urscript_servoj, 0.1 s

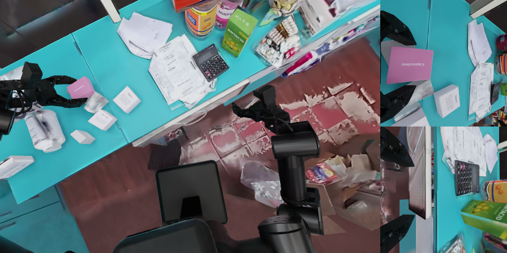R joints 9 -29 -16 -129 -11 68 32, 451 -332 -10, 66 24 -71, 34 -94 0, 103. L joints 92 120 80 -65 50 11 -58, 572 346 52, 25 -56 -79, -91 -42 1, 92. Camera 248 -69 769, 14 -1 -99, -16 -99 -1
servoj([0.1622, -0.4994, -0.2726, -2.2516, -0.2001, 1.1814, 0.5602]) # right
rq_move(0) # right
servoj([1.6108, 2.1012, 1.3977, -1.1341, 0.8678, 0.1965, -1.0146]) # left
rq_move(28) # left

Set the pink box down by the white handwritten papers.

servoj([1.6079, 2.0987, 1.3981, -1.1339, 0.8696, 0.2034, -1.0130]) # left
rq_move(70) # left
